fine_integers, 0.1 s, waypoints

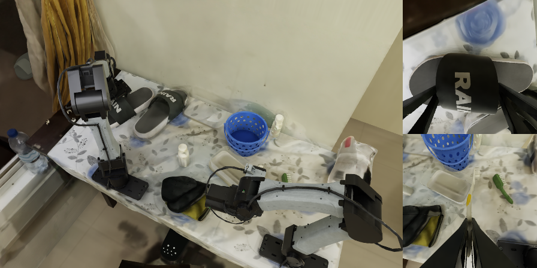R 86 -122 121, 63 8 -77, 11 -99 -2, 8. L 274 505 67, 23 15 -96, 90 -41 15, 97. Camera -389 -185 1028, 55 25 -80, 42 -91 0
8572,-12171,12075,-29048,-1453,-10368,849,27424,50508,6735,26031,16997,4313,9719

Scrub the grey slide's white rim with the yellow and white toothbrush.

8594,-12186,12048,-29098,-1459,-10256,0,26921,50280,5376,26088,16893,3835,9799
